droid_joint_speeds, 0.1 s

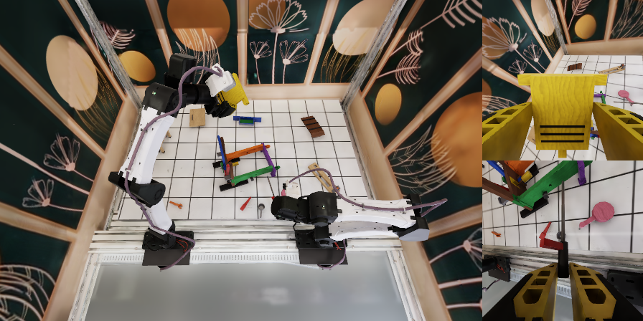R joints 83 49 44 -62 20 82, 84 -128 145, 39 30 -87, -1 -94 -33, 14. L joints -25 102 131 -62 26 37, 371 46 431, 49 -72 -49, -87 -38 -32, 76. Camera -182 3 951, 51 1 -86, -1 -100 -1

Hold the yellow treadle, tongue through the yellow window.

[1.01, 0.51, -0.24, -0.22, 0.69, 0.29, 1.00, -0.31, 0.30, -0.14, -0.28, -0.37, -0.16, 0.63]
